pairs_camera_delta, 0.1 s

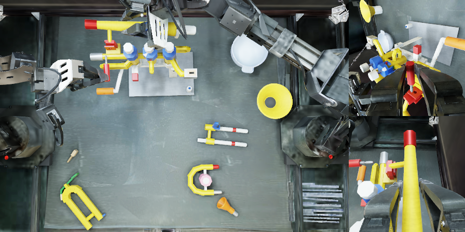R -117 -217 606, -84 7 53, -5 -100 5, 23. L -172 -90 604, 71 0 70, -70 9 71, 12. Camera 857, 2 -8 -100

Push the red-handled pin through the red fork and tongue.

R: rotation rx=+0.0 ry=+0.1 rz=+0.0 grip=-23 | L: position x=+4 y=+2 z=+15 rotation rx=-0.4 ry=-1.7 rz=+2.8 grip=-12
